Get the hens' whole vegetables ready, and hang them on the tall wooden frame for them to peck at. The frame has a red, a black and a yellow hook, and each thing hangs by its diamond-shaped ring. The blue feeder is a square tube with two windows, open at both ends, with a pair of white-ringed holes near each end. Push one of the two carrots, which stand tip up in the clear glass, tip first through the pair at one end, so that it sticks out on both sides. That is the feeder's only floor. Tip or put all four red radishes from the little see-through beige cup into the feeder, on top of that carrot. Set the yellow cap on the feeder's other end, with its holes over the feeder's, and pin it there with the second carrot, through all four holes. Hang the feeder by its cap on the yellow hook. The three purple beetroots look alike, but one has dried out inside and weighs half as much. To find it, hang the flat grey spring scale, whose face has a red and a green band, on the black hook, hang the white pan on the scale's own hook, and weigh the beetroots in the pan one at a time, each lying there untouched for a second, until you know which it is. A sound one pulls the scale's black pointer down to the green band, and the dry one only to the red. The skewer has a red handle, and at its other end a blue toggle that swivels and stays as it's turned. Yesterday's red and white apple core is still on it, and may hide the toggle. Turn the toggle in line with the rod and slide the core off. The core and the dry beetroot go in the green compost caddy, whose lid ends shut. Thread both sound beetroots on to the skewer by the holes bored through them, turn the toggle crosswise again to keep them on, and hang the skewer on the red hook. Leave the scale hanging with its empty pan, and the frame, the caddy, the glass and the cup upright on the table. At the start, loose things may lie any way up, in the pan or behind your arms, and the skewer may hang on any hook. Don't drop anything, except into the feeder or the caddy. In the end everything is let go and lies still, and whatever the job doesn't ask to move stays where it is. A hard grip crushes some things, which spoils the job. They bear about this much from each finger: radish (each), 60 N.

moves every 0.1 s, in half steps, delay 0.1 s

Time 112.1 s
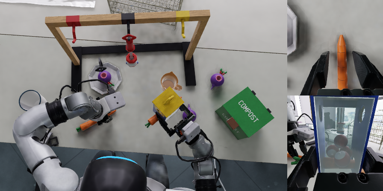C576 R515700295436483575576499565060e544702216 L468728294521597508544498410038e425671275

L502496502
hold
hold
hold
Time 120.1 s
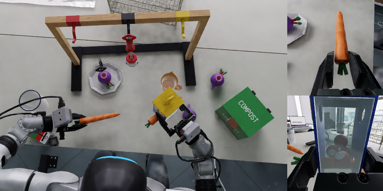C576 R515700295436483575576499565060e544702216 L452717286583555513521491403022e406660249

L523428528493510493490
R498498504500504500490 L528428521493506493490
R497496508500506500490 L532424521495504492490
R495496509500506500490 L536422520497504492490
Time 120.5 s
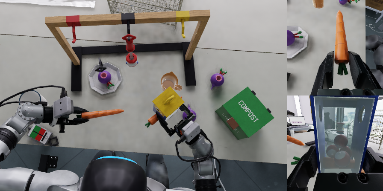C576 R515700296436483575576500565060e544702216 L455708289584553505516485402022e407657250

R491494515500510498490 L540424516499500494490
R490488521500516498490 L541422512503494494490
R490486521500516498490 L541426510506492495490
R488484523498520498490 L539432508510488495490
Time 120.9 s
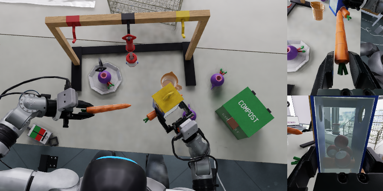C576 R514699298442484580581500559060e543703216 L461697291585552503515482403022e408654250

R487484526498520496490 L535440508512486495490
R486484524500520496490 L531448507512486495490
R488488519500516496490 L527454507512488495490
R488490517500516498490 L521458508512488495490
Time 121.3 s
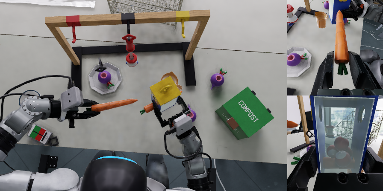C576 R513696303453486587588499547060e540704217 L467688291585552511522484404022e408649248

R488488515500514498490 L517462506512488495490
R487488513500512498490 L515466509514488495490
R487490513500510496490 L515468509514488497490
R489492509500506498490 L513470509512492495490
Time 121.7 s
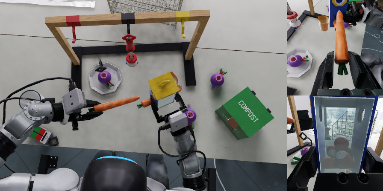C576 R512695306461487591592499539060e538705219 L469685290584552518529487405022e409646245

R489492509500506498490 L511472507512492495490
R489490509500508498490 L509476509512490497490
R489490507502506498490 L509476509512492497490
R490494503 L507480507508496495490
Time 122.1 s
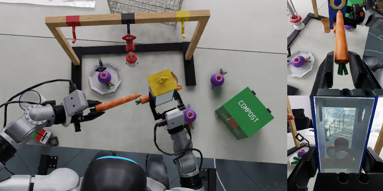C576 R511694308465488593594499535060e537706221 L470683290583551523533490406022e409644243

R492496501 L505480510508498495490
R494494501 L503482510508498495490
R494494501 L503482510508500495490
R494494501 L503486508506500497490
